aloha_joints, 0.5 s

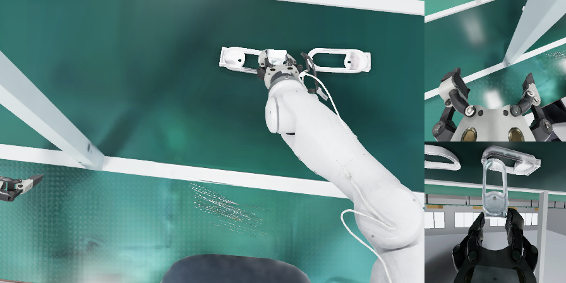R joints -1 -82 -33 -48 -150 -25 -5, 680 -76 156, 75 12 -65, -19 98 -3, 48. L joints 103 -69 -136 -112 33 -49 -67, 346 455 251, 74 -29 -61, -36 -93 1, 121. Camera 182 20 1312, 23 3 -97, 12 -99 0
[1.795, -1.201, -2.382, -1.953, 0.584, -0.850, -1.163, 1.00, -0.025, -1.428, -0.579, -0.843, -2.619, -0.443, -0.095, 0.40]

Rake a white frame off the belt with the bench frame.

[1.795, -1.201, -2.382, -1.953, 0.584, -0.850, -1.163, 1.00, -0.018, -1.426, -0.580, -0.842, -2.617, -0.437, -0.110, 0.04]
